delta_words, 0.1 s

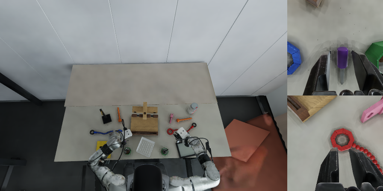R 225 1048 219, -50 70 51, 72 1 69, 14. L -124 1085 174, 26 97 -2, 47 -14 -87, 26. Camera 1104, 1 90 44, 100 -1 0

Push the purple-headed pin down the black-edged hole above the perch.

R right 0 open 1 L right 2 down 2 near 2 tipaway 0 close 1
